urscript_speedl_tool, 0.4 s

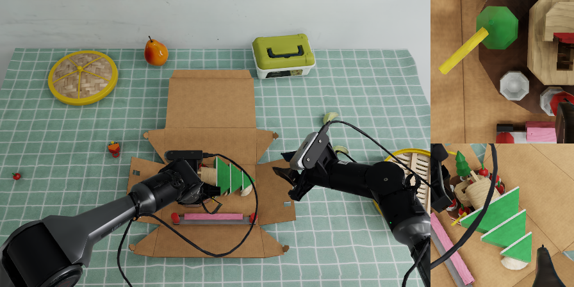R 149 655 301, -64 62 45, 58 1 81, 35. L -57 783 275, 2 98 20, 100 -2 -1, 3. Camera 851, 0 88 47, 100 0 0

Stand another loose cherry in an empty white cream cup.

speedl(in_tool([0.000, 0.000, 0.000, 0.00, 0.00, 0.00]), a=5) # right
rq_move(165) # right
speedl(in_tool([-0.002, -0.002, 0.000, 0.00, 0.00, 0.00]), a=5) # left
rq_move(255) # left
